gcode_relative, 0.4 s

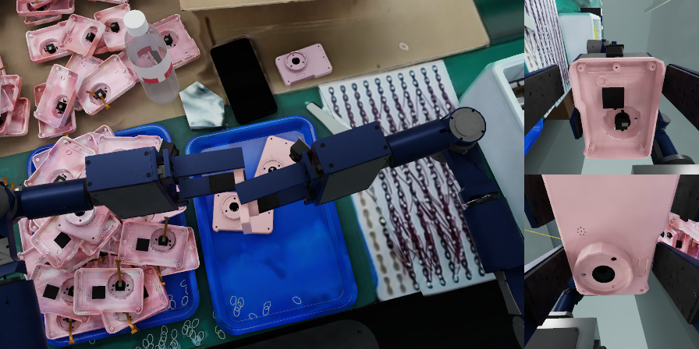R 403 -26 215, -8 100 -1, -1 -1 -100, 67. L 446 -18 212, -9 -100 0, 0 0 100, 86. Camera 239 -6 868, 28 -7 -96, -25 -97 -1

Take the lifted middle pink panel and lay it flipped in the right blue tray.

T1 G91 G1 X-9.3 Y-7.0 Z-14.0 A-8.9 B0.5 C0.1 S55.8
T2 G91 G1 X1.7 Y58.7 Z2.4 A6.9 B-0.7 C-0.2 S85.8
